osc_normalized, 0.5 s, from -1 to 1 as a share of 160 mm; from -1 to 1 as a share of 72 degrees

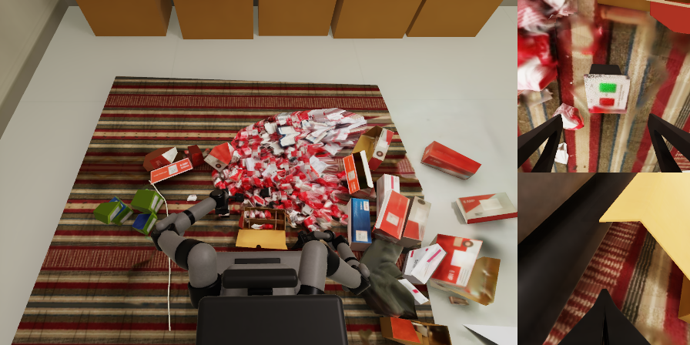R 230 -177 62, -33 82 -48, 93 37 -1, 0. L 438 173 114, -1 0 -100, -100 -7 1, 83. Camera -92 9 1460, 47 -1 -88, -1 -100 1

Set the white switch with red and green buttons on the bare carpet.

[0.000, 0.000, 0.000, 0.000, 0.000, 0.000, 1.00, -0.019, 0.039, -0.251, 0.007, 0.006, 0.033, -0.86]
